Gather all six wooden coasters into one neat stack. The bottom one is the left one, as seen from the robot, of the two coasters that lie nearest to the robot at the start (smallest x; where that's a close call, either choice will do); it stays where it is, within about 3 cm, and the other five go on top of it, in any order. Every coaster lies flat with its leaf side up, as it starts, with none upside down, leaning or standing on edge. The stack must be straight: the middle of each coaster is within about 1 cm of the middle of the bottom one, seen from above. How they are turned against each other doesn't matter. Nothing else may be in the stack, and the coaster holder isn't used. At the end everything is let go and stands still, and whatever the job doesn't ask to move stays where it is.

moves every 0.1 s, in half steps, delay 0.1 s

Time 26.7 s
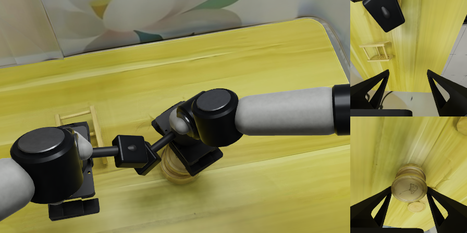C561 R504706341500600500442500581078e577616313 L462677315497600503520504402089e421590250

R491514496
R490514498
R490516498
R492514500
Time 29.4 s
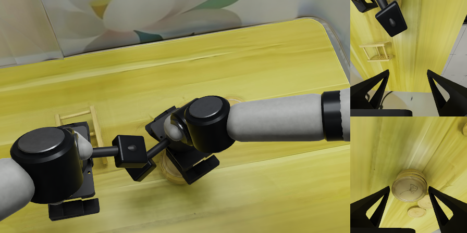C561 R502709340500600499441500581089e575618313 L462677315497600503520504402089e421590250

R516466558
R524478578
R526490578
R524504576
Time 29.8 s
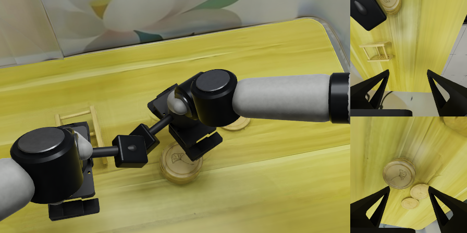C561 R505705352500600499441500581089e575615314 L462677315497600503520504402089e421590250

R520508575
R509520559
R505536540
R499536514
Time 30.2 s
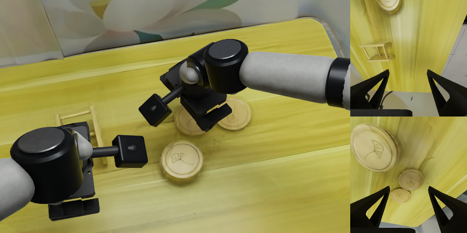C561 R509709365500600500441500581089e572616315 L462677315497600503520504402089e421590250

R495526503
R491510502
R491500504
R495496507
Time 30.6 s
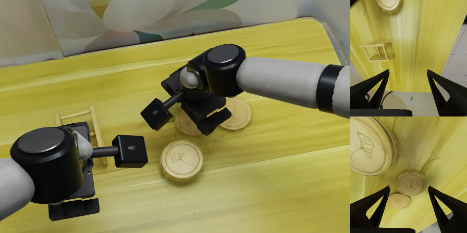C561 R509712365501600499441501581089e570619315 L462677315497600503520504402089e421590250

R497496507
R497496507
R497496507
R497496507
R497496507
R497498504
hold
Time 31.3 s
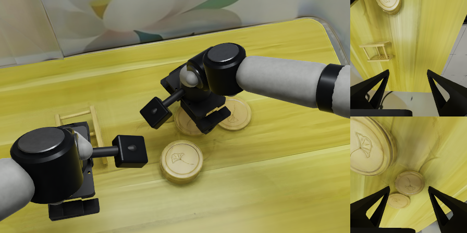C561 R509712365500600500441500581089e570619315 L462677315497600503520504402089e421590250

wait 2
R500508502
R500516502
R500520500
R498518498
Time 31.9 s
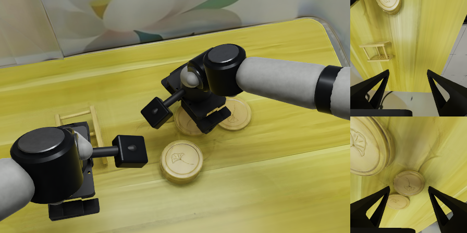C561 R509714366500600500442500581089e570620314 L462677315497600503520504402089e421590250

R496514499
R496514499
R498514500
R498508498
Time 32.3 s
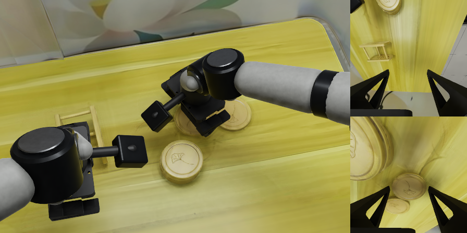C561 R509717366500600500442500581089e569622314 L462677315497600503520504402089e421590250

R498504498
hold
hold
R498500500500500500472
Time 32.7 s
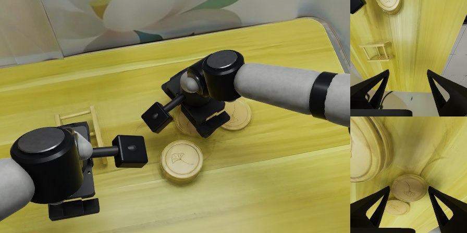C561 R509717366500600500442500581089e568622314 L462677315497600503520504402089e421590250

R496500499500500500472
R498500500500500500484
R500500500500500500484
R502500500500500500484
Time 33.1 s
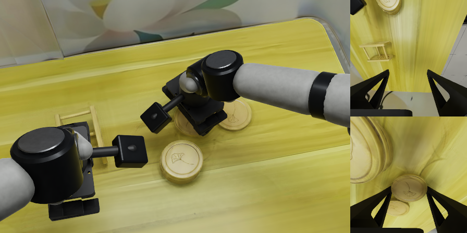C561 R508717366500600500441500581078e568622314 L462677315497600503520504402089e421590250

R496490501
R491478502
R494460501
R495440503
R502438480
R505444452
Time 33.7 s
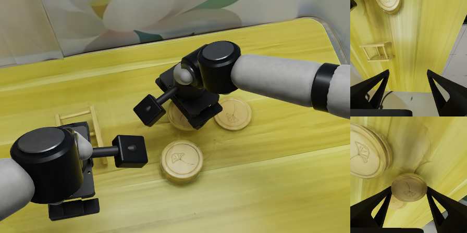C561 R505707365498600502441498581078e570618315 L462677315497600503520504402089e421590250

R498468424
R495484420
R496498424
R496500436
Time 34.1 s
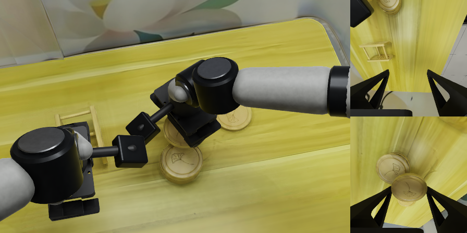C561 R503703349499600500441500580078e575615314 L462677315497600503520504402089e421590250

R501502462
R503508474
R506506489
R506504491
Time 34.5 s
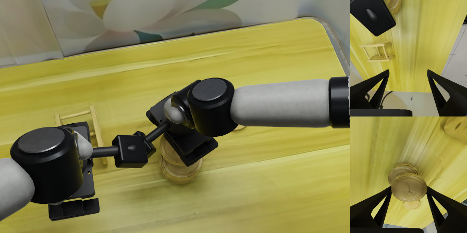C561 R502704344499600501441499581078e576615314 L462677315497600503520504402089e421590250

R505504493
R505504493
R505504493
R505504493
R505504493
R507504493
R505502495
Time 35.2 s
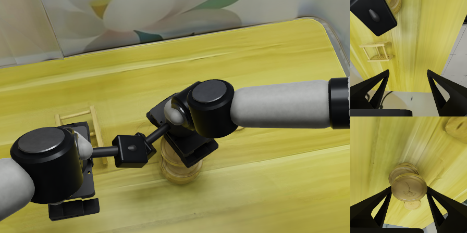C561 R502704344499600501441499581078e576615314 L462677315497600503520504402089e421590250

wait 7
R498506498
R499510494
R498514491
R498516491
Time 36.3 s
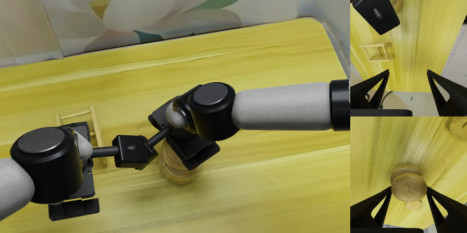C561 R503705343500600500441500581078e576615314 L462677315497600503520504402089e421590250

R495514493
R495514493
R496510497
R498504502
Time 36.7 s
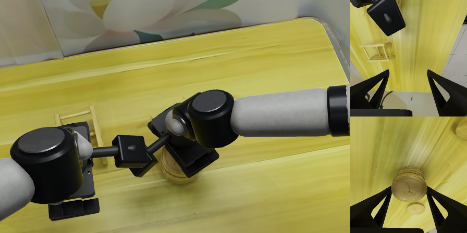C561 R503708340499600499441500581078e576617313 L462677315497600503520504402089e421590250

R497500504
R497500504
R497500504
R497500504
R497500504
hold
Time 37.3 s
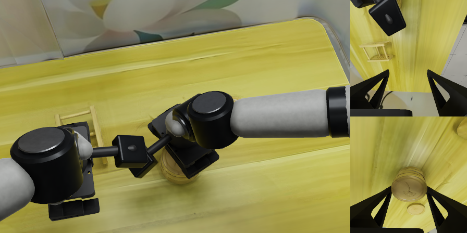C561 R503708341499600500441500581078e576617313 L462677315497600503520504402089e421590250

hold
hold
hold
R498500500500500500514
R500500500500500500513
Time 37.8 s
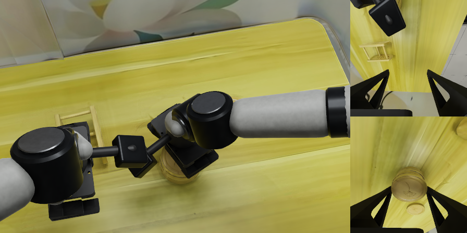C561 R502708341500600500441500581079e576617313 L462677315497600503520504402089e421590250

R500500500500500500511
hold
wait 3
R500486500
R500470500
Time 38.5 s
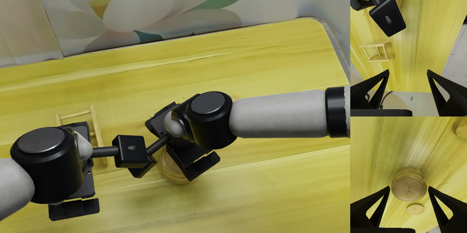C561 R502708341500600500441500581089e576617313 L462677315497600503520504402089e421590250

R519464520500504500500
R539464542498510498500
R561478562498512498500
R568488570498510500500
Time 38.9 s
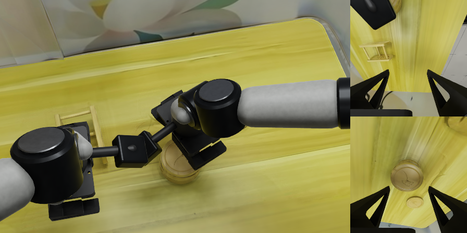C561 R507702347499600501444499583089e580613313 L462677315497600503520504402089e421590250

R574498571498512500500
R573498569498512498500
R565510565496510499500
R563522563496510499500
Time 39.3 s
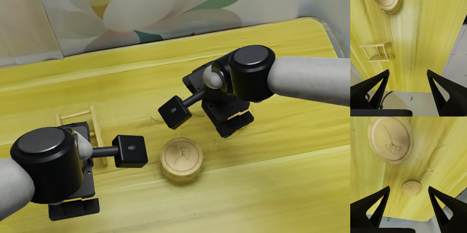C561 R521702363500600502450498587089e584612313 L462677315497600503520504402089e421590250

R551538542496512499500
R534548523496510499500
R509540506
R490524500
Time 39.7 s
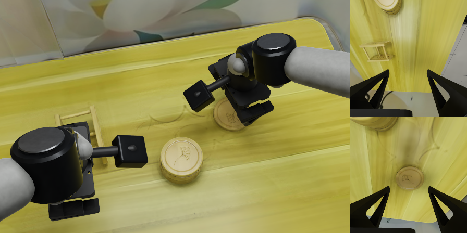C561 R530710369502600500457501590089e584615312 L462677315497600503520504402089e421590250

R487506502
R489498504
R497496506
R495496503
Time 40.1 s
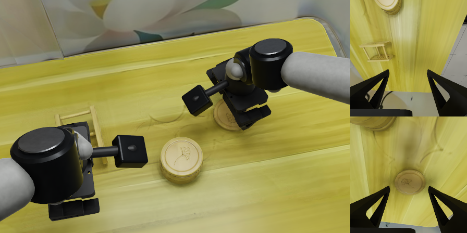C561 R529713369501600499457501590089e583617312 L462677315497600503520504402089e421590250

R493496503
R493496503
R495496503
R495496503
R495496503
R495496503
R495496503
R496498501
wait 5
R500508500
R500514500
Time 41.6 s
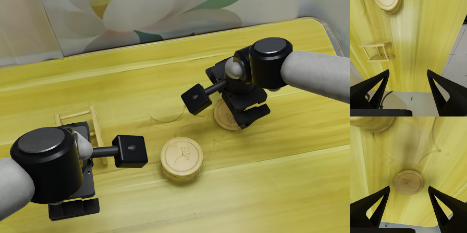C561 R529712369500600500456500590089e582618312 L462677315497600503520504402089e421590250

R500518498
R498518498
R498516500
R500514498
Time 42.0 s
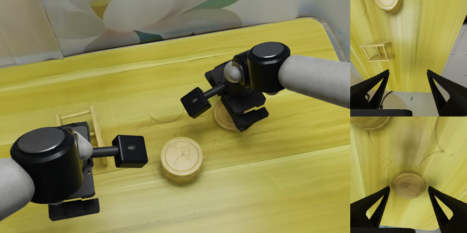C561 R528715369500600500456500590089e581619312 L462677315497600503520504402089e421590250

R500512498
R500508500
hold
hold
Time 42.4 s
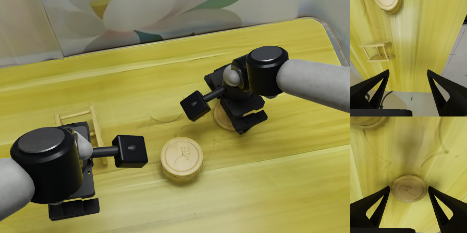C561 R528718369500600499456501590089e580621312 L462677315497600503520504402089e421590250

hold
hold
R502500500500500500472
R502500500500500500472
R502500500500500500484
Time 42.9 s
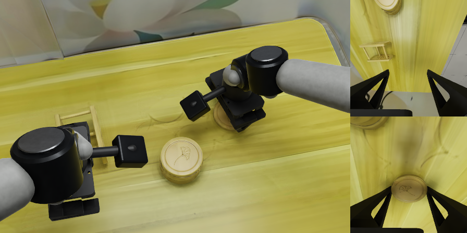C561 R528718369500600499456501590078e581621312 L462677315497600503520504402089e421590250

R502500500500500500484
R502500500500500500484
R502488500
R502478500
R502460498500498498490
R499444496500496498490
R482436474498494498490
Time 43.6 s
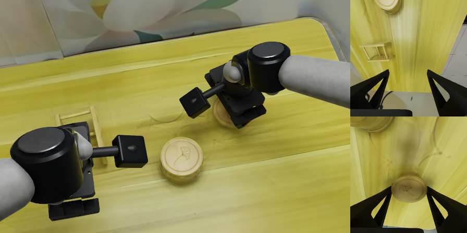C561 R527711369499600501454499589078e582617312 L462677315497600503520504402089e421590250

R468434455498492498490
R447450433498492500490
R437466423498492500490
R436488417496492497490
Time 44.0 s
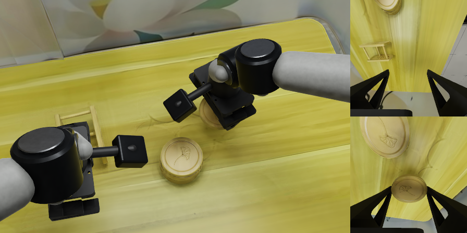C561 R519702360499600501450498587078e584612313 L462677315497600503520504402089e421590250

R432496418496492497490
R438498431498490500490
R450498444498490500490
R472502464500492500490
